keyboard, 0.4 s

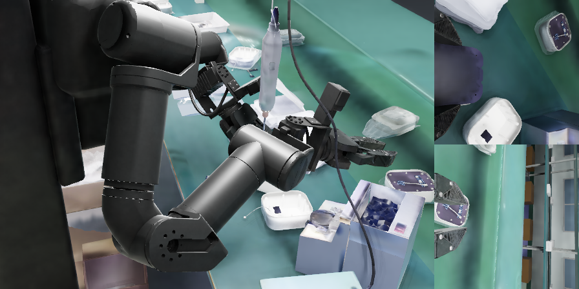R 353 599 961, 88 30 36, 38 0 -92, 34. L 129 700 1071, 60 72 -35, -51 0 -86, 83. Camera 754, 0 51 86, 100 0 0

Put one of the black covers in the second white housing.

R> x1 L> d2 f2 s1 x13
